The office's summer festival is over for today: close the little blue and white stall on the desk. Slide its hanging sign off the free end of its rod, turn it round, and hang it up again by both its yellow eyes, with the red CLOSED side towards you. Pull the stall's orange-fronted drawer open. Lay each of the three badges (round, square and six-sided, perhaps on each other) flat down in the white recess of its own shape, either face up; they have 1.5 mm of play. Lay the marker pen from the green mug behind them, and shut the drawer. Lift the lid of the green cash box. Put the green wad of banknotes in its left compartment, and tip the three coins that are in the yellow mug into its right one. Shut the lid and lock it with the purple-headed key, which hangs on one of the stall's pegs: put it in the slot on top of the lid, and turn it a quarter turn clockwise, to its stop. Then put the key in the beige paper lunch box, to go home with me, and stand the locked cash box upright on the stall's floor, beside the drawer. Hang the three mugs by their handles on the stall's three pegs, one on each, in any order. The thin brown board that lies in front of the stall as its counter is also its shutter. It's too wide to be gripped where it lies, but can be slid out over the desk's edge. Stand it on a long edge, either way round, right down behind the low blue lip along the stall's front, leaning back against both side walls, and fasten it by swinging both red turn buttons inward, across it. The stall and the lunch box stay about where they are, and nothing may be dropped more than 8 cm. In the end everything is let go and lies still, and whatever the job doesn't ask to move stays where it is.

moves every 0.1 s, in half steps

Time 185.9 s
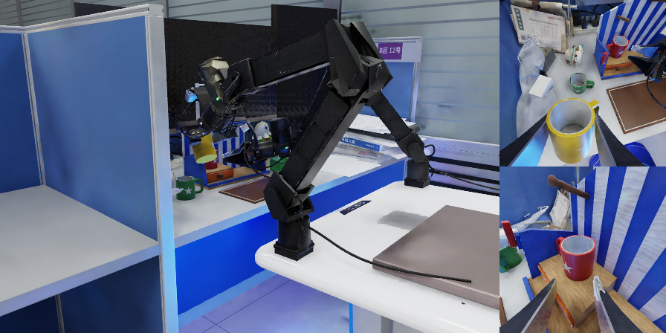C514 R481569560402518498497498600043 L471547492460565565585500553051

hold
R479504500500508500522
R463506498499514501522
R466508498499516499513
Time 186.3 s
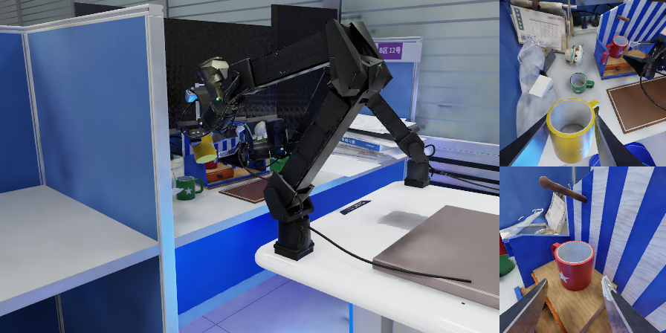C514 R477569560401516503502497600064 L471547492460565565585500553051

R472512498499510496500
R476510506499506496500
R480510504
R489510502
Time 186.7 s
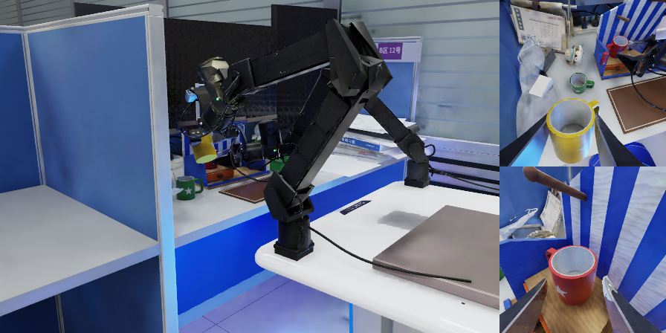C514 R472570561402517505505497600065 L471547492460565565585500553051

R490508501
R487508501
R486508499
R486508499
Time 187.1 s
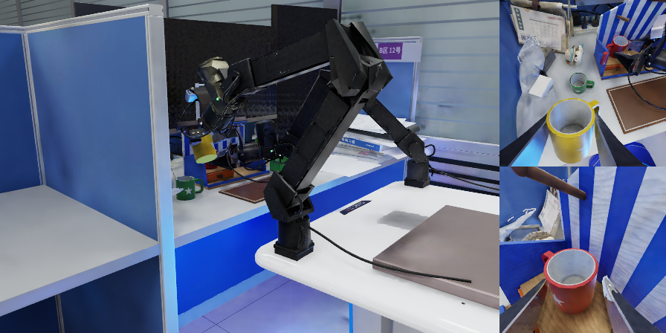C514 R469570561402517505505497600065 L471547492460565565585500553051

R486508499
R492506500
R497506500
R500506500
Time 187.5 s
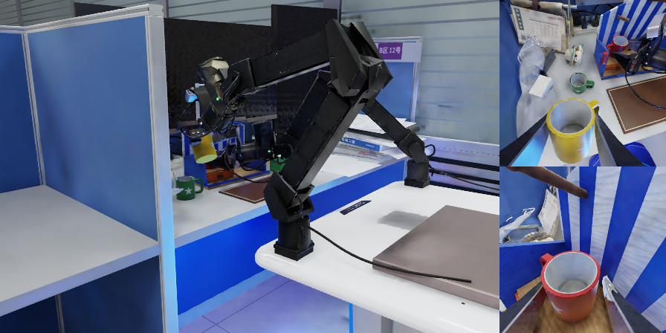C514 R468571561402517505505497600065 L471547492460565565585500553051

R500506500
R500504500
hold
R500502500500502500474
R500502500500500500474
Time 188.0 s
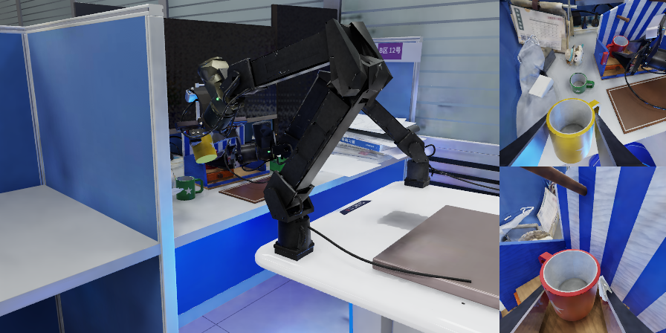C514 R468571561402518506506497600055 L471547492460565565585500553051

R500500500500500500484
R500500500500500500488
R500500500500500500488
R500500500500500500488
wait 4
R508492500
R516484500
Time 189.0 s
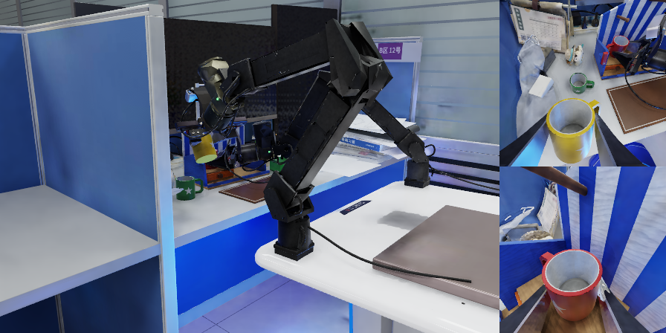C514 R469571561402518506506497600052 L471547492460565565585500553051

R533480495
R546476491
R553472472
R551470455498502507490
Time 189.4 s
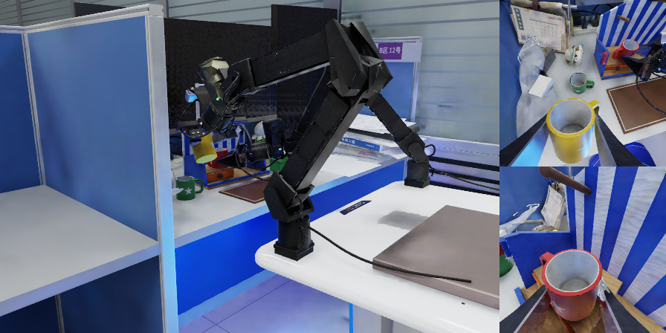C514 R478570557402521506506498600052 L471547492460565565585500553051

R534460454488508516490
R519450470476516524490
R508446491469522528490
R501444499467524529490
